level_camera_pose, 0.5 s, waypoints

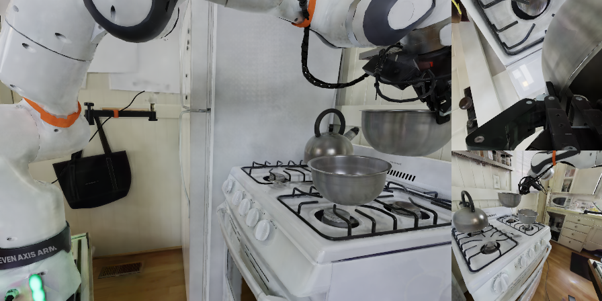R 473 -5 493, 53 79 29, 5 -38 92, 9. Camera 232, 1 17 99, 100 -3 0
R618499373553579529505462592009

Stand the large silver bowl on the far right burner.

R625519369552581527508464593000
